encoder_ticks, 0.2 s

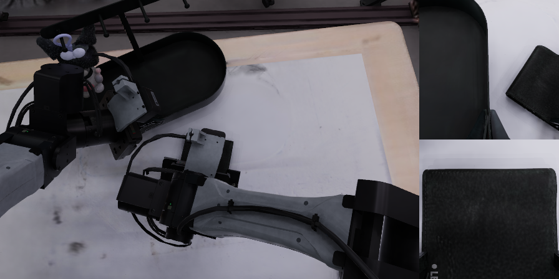R joints 68 119 79 -48 30 85, 220 14 17, 47 -16 -87, -31 -95 1, 88. L joints -18 93 45 -3 41 38, 312 89 78, 23 -77 -59, -95 -31 3, 3. Camera 92 16 696, 27 -3 -96, -11 -99 0
2826,3407,2950,1499,2388,3021,88,1838,3110,2555,2012,2519,2481,3

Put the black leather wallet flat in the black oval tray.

2826,3387,2963,1471,2390,3015,80,1838,3110,2555,2012,2519,2481,0
